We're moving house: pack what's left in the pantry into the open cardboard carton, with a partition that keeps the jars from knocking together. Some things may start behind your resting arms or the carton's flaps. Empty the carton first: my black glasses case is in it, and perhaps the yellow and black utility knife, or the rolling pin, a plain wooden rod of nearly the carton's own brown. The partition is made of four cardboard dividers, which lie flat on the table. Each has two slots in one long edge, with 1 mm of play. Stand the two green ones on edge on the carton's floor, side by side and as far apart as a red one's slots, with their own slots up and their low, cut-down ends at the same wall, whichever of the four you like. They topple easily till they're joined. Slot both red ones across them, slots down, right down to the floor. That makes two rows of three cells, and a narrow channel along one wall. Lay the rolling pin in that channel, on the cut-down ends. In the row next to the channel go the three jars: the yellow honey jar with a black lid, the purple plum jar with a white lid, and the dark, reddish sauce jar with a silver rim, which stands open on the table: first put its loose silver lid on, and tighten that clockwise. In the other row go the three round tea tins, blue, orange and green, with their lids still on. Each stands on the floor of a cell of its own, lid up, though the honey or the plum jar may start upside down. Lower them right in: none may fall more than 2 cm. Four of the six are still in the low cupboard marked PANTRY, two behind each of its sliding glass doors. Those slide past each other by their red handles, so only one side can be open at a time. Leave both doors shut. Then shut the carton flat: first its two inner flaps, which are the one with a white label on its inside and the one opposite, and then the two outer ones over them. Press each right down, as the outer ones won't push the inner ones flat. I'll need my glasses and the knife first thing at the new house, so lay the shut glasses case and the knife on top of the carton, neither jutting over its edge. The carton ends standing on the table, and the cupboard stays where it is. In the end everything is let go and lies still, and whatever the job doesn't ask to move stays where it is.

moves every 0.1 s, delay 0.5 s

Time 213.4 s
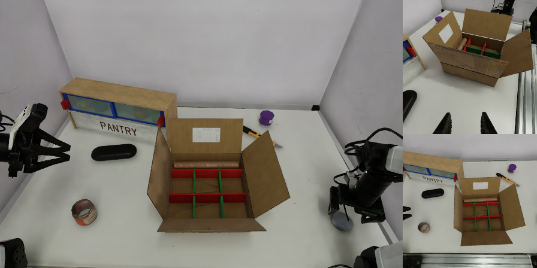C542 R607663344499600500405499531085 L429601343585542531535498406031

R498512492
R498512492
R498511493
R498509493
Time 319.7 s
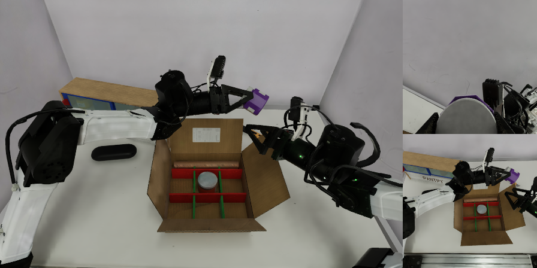C542 R535600367430506571438446443085 L533584379598482500489438423055

R523526483502483471500 L513542508513493525490
R525527478501481472500 L511547505514495527490
R526523471500478475500 L508549502514497527490
R527520465499476478500 L504549500514498528490
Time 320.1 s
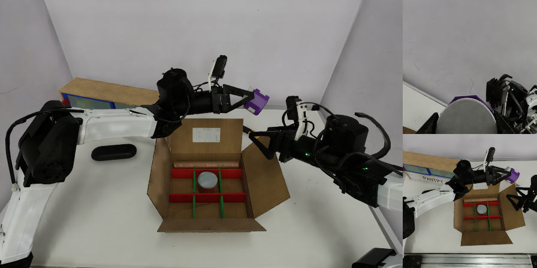C542 R539605368428522566431466436085 L534585380599487503494439421055

R527513457498474483500 L500546497514501527490
R525508451498473487500 L498543494514503527490
R521499447499474493500 L495542491514505527490
R517493445499475498500 L493542489514506527490
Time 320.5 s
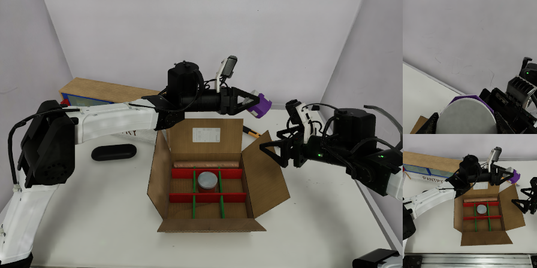C542 R548611366428540556435487426085 L538592383599508511513451414055

R512486446501478503500 L490543486513508527490
R508480449502481506500 L489543484512510526490
R506478458503487508500 L487544482511512526490
R506476468503492508500 L486544480510513525490
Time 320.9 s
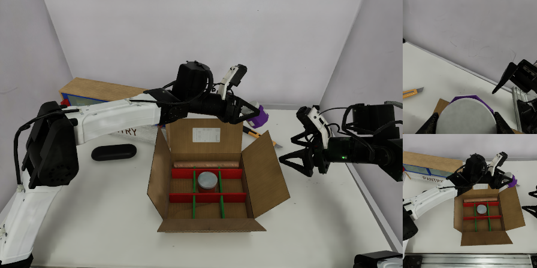C542 R557612359426550545446496416085 L538599383596526515523465409055

R502483476501494507500 L486545478508514524490
R498489482499495506500 L487546476507515524490
R494495485497495505500 L489547475506516522490
R495497489497497505500 L491548475504516520490
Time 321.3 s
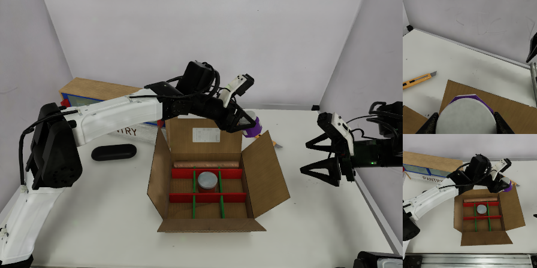C542 R564606348420549535460500408085 L535607380587547515525484405055

R496497491497498504500 L493549477503514517490
R496498492497498504500 L495546480501513513490
R497498493497498504500 L497535485501510509490
R498499495498499503500 L497533487499508506490
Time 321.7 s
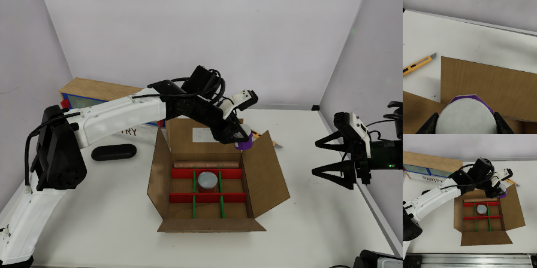C542 R566602345418546535463503407085 L532617376577563512518497402055

R499499497 L497535489498506505490
L498537490497505505490
L499531490497504503490
L500524491498504502490
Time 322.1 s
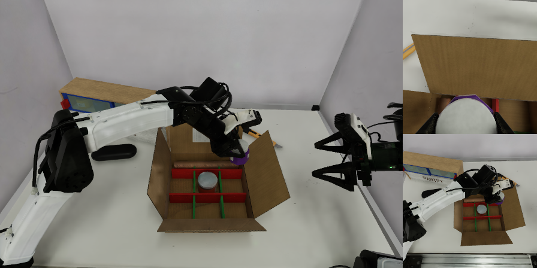C542 R565602343416544532464501407085 L531626372570571508508503400055

L499525491497504502490
L498523490497504502490
L498522491497504502490
L498522490497504502490
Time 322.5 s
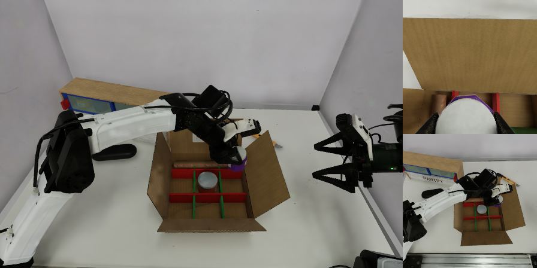C542 R564601342415543531465499406085 L530632371567574507507503400055

L498518491497504502490
L499516491497504501490
L499514491497504501490
L499514491497504502490
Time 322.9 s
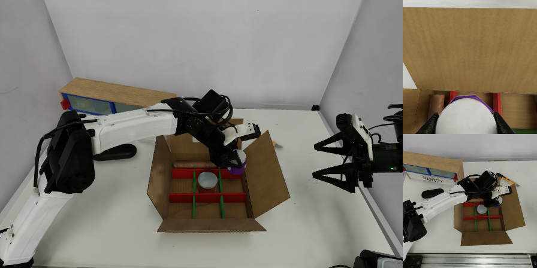C542 R564601342415543531465499406085 L530635370567574507507503400055

L498515491497504502490
L498515491497504502490
L498514491497504502490
L499511491497503501490
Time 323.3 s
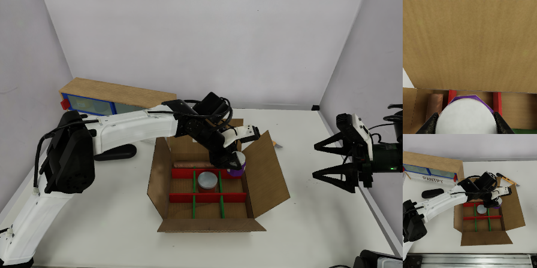C542 R564601342415543531465499406085 L530636370567574507507503400055

L501506493498503500490
L501502495
L502499498
L501498500
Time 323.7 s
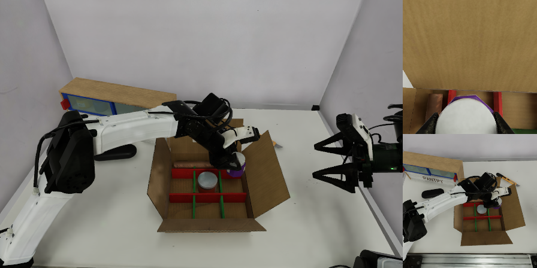C542 R564601342415543531465499406085 L530638370566575506506503400055

hold
hold
hold
L500499502
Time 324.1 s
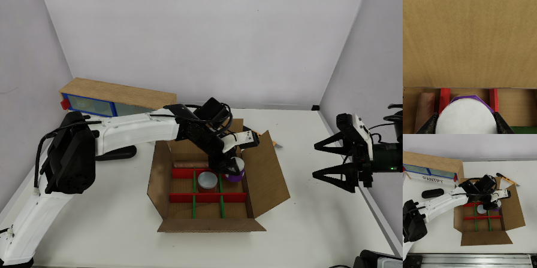C542 R564601342415543532465500406085 L529640368565576503503501400055

L500499502
hold
L502504502499499499490
L503508502498499498490
L503515502
L501521500
L500525500
L500525500
L500523501
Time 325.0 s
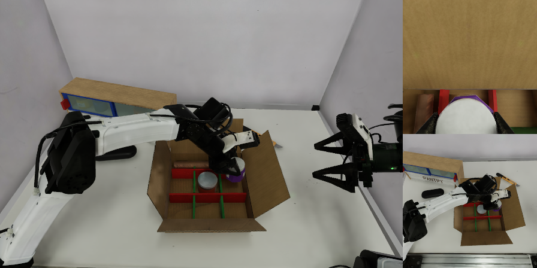C542 R564601342415543532465500406085 L530640368566575502502501400055

L500521501
L500515501
L500513501
L500512501
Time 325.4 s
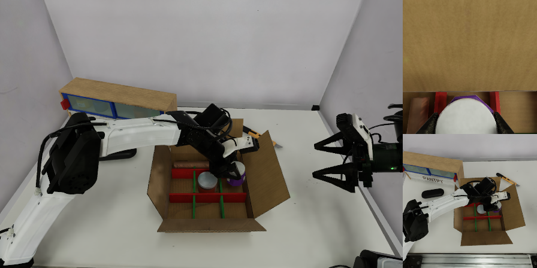C542 R564601342415543532465500406085 L531646368566575501502500400055

L499513500
L499512500
L498512499
L498512499
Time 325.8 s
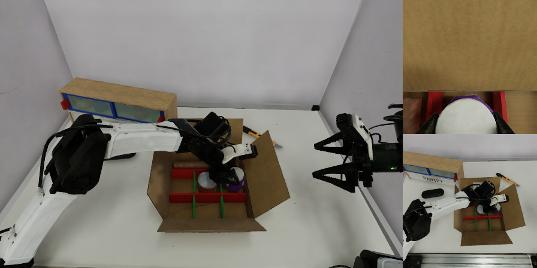C542 R564601342415543532465500406085 L531652368567575501502500400055

L498512499498498501490
L498512499
L498509499
L497507499
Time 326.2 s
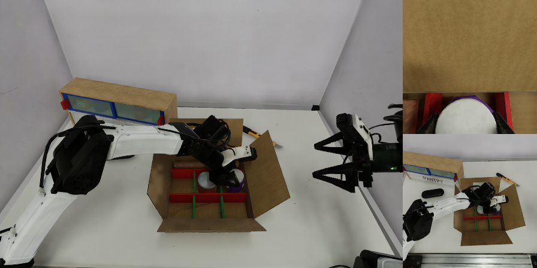C542 R564601342415543532465500406085 L531654368567574502502501400055

L497505499
L497504499
L498504499
L498503499
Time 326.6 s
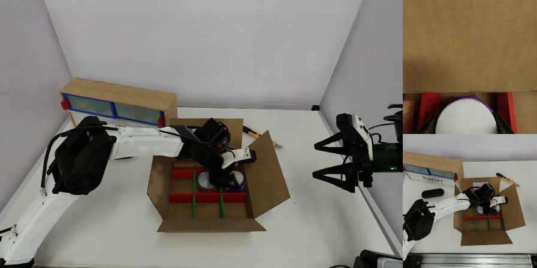C542 R564601342415543532465500406085 L531656368567574502502501400055

L498503499
L498502499
L498501500
hold
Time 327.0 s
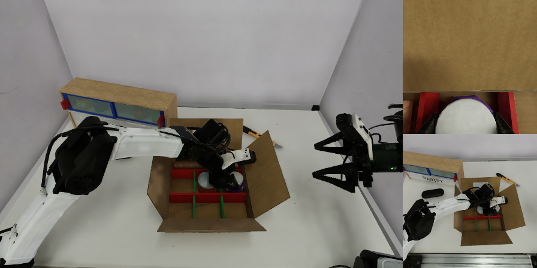C542 R564601342415543532465500406085 L531657368567574502502501400055

hold
L499500500500500501514
L499500500500500501508
L499500500500500501507
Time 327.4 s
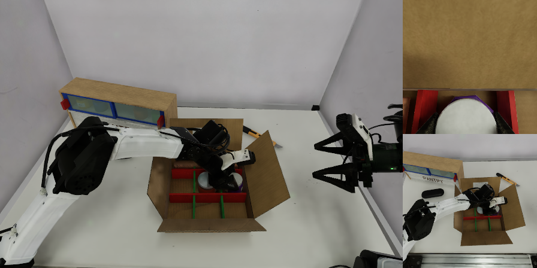C542 R564602342415543532465500406085 L530658368567575501503499400055

hold
hold
hold
hold
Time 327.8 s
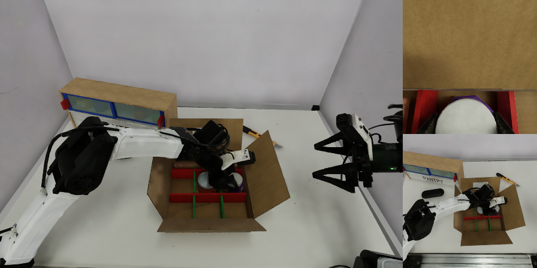C542 R564602342415543532465500406085 L530658368567575501503499400060

L497492499
L495485498499500503500
L495475498
L497463500
L501451503503501498500
L503444504504502495500
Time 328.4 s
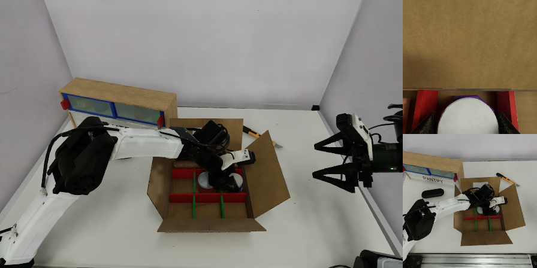C542 R564602342415543532465500406085 L530658368566575501503499400062

L505436509507504490500
L506428515510505485500
L505423521514507480495
L503421527516507477495
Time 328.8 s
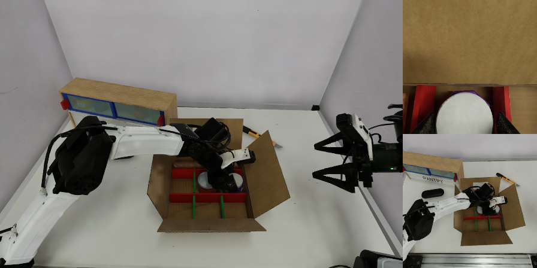C542 R564602342415543532465500406085 L529656367564577499504496400062

L500419532519508474500
L498421533521508474500
L492426533523508474500
L488430532524508475500
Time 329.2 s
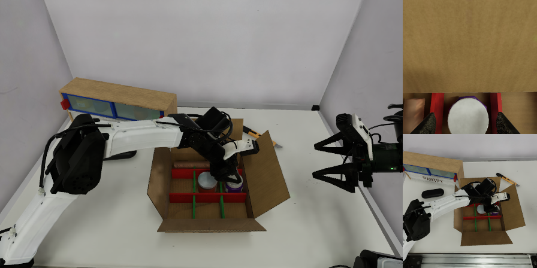C542 R564602342415543532465500406085 L531644369568573500501500400061

L481434533526508476500
L477434534528508476500
L472435533530507477500
L469437531531506478500
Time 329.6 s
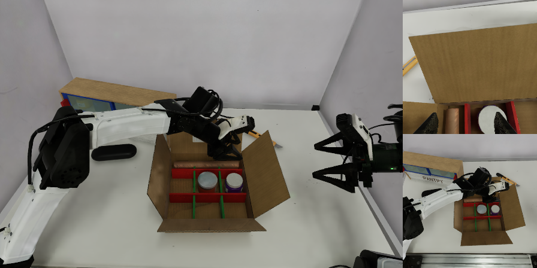C542 R564602342415543532465500406085 L531627379582557507498514401058

L466440527532505480500
L464443524532505482500
L472451516527504485500
L469454514528504487500
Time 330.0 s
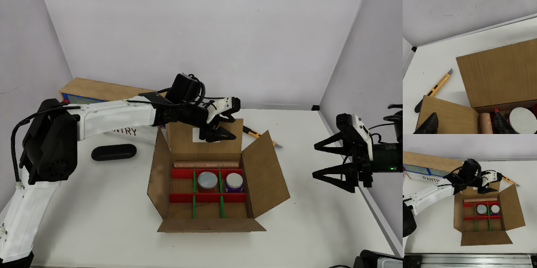C542 R564602342415543532465500406085 L526618388590542511498530405058

L466457512529503488500
L470463508525503490500
L464463510526501490500
L460462509529501490500
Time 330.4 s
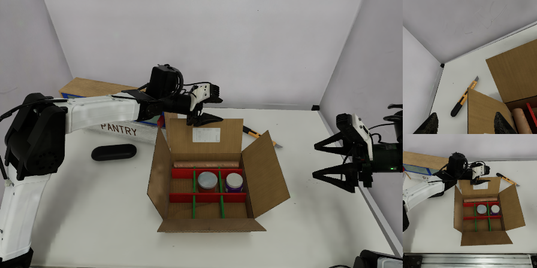C542 R564602342415543532465500406085 L516609398595525516501550414058

L466467504525501492500
L461468505527500492500
L458469504529500492500
L465473501525500494500
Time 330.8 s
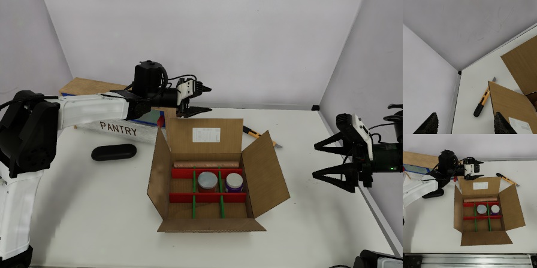C542 R564602342415543532465500406085 L507603404598513518505567426058

L460476501527499495500
L457477500530499495500
L464480496526499496500
L460484496527498497500
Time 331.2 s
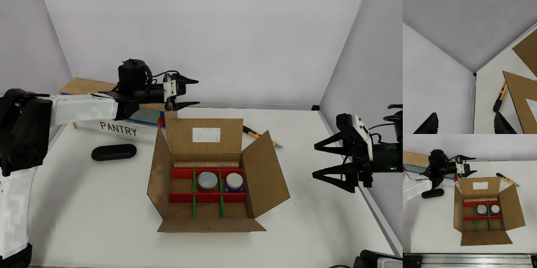C542 R564602342415543532465500406085 L497600406598503519509579439058

L458488494529498498500
L463489492526498499500
L461495492526498500500
L461501491526497501500
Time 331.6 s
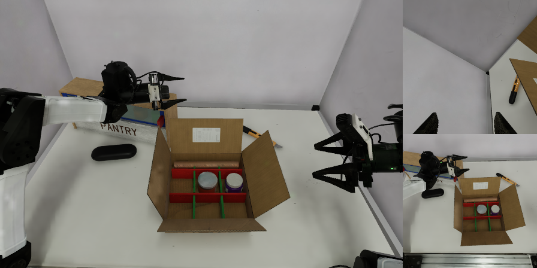C542 R564602342415543532465500406085 L486599409598496520512588455058

L461506488526497501500
L461512489523496502500
L463516490521495503500
L466520490520495503500
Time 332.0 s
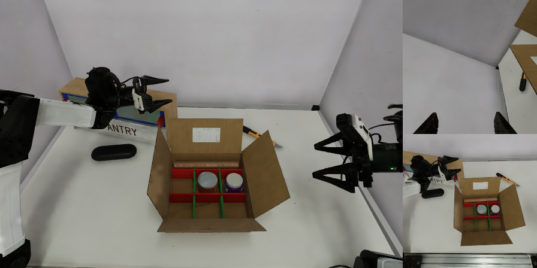C542 R564602342415543532465500406085 L476601409598492521513595472058

L475513492516495503500
L477517494513495503500
L479525495510494503500
L476535495508493504500
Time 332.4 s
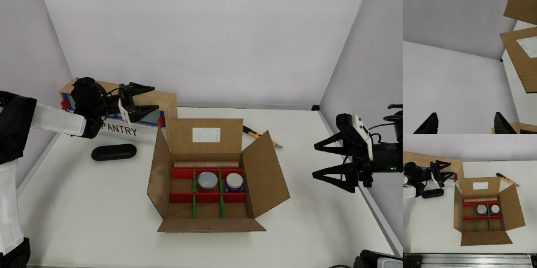C542 R564602342415543532465500406085 L465609406597491521511599488058

L480529498506494503500
L483536500503493504500
L486539501501493504500
L487544500499492504500
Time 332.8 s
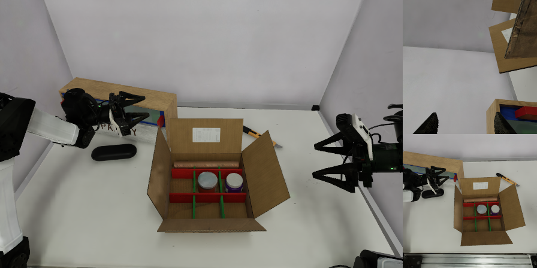C542 R564602342415543532465500406085 L460614404597492523509600498058

L493542505497492504500
L498534510497492503500
L502526513497492502500
L503521511497493502500
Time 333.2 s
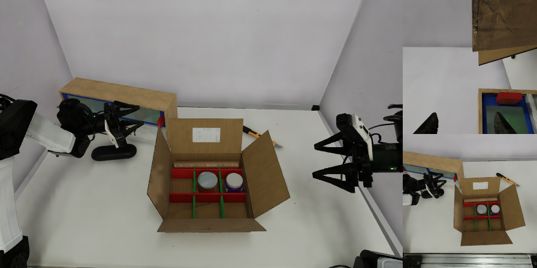C542 R564602342415543532465500406085 L455622402596494526506600504058

L505515511498495501500
L508508510500496501500
L508506511
L509504512500497501500
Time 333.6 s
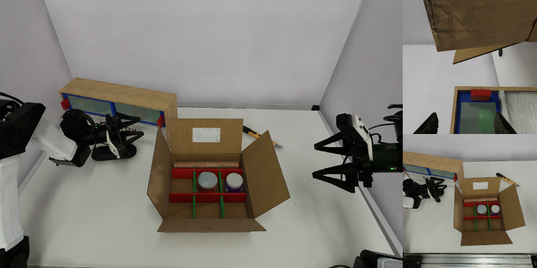C542 R564602342415543532465500406085 L454632402595497530503600501058

L508504512
L508505512499498501500
L506506510
L504507509498497501500
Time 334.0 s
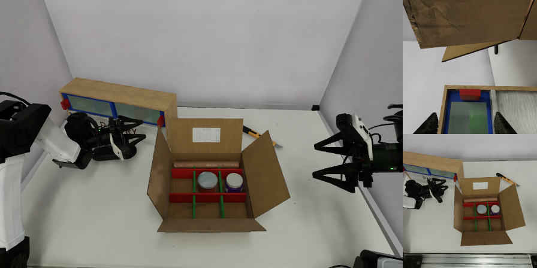C542 R564602342415543532465500406085 L456635403595498531502600499058

L501508507498497501500
L500507507499497501500
L500507507499497501500
L500506507499497500500
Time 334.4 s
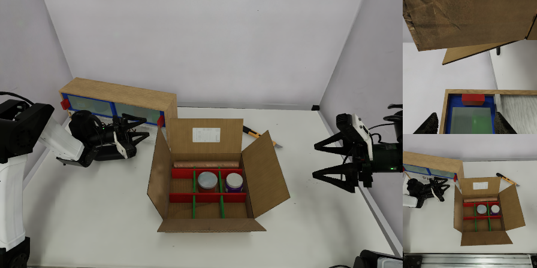C542 R564602342415543532465500406085 L459634404595498530502600500058

L500506506499497500500
L500503504
L500500502
L500498501
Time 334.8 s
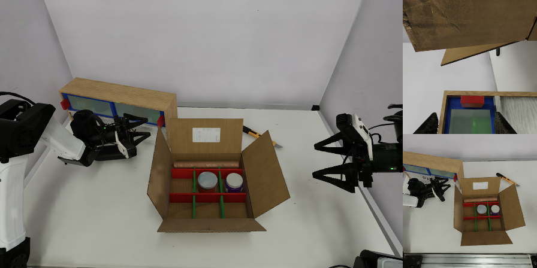C542 R564602342415543532465500406085 L459634405595498530502600500058

L500498500
hold
hold
hold
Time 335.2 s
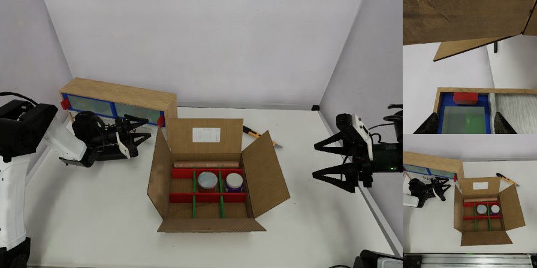C542 R564602342415543532465500406085 L459636406595499533502600498058

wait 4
L506500503
L512501507500500501500
L517502510
L517504511
L511507509497498501500
L508509509496498501500
L506509508496498501500
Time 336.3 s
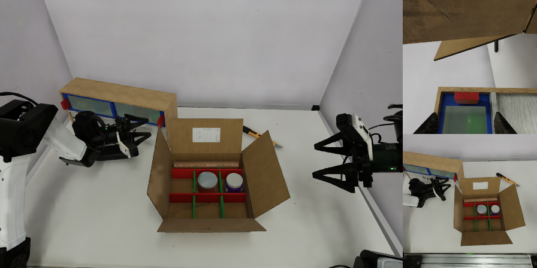C542 R564602342415543532465500406085 L460635407595498532502600500058

L507507509497498501500
L506507507497499501500
L506506506497499501500
L506506506497499501500
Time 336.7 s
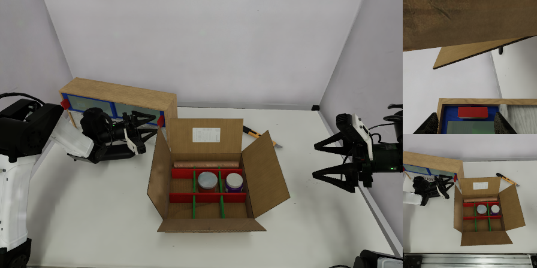C542 R564602342415543532465500406085 L465634409595497531502600502058

L506506505
L505506504
L502507503
L500507503
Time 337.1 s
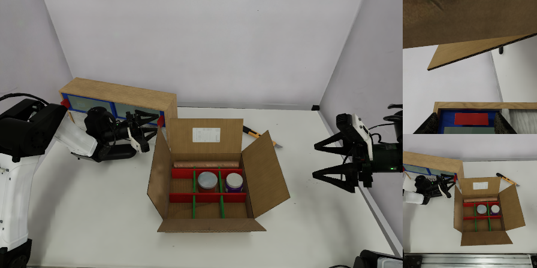C542 R564602342415543532465500406085 L467634411595497532502600502058

L499507503
L499507503
L499506503
L499506502
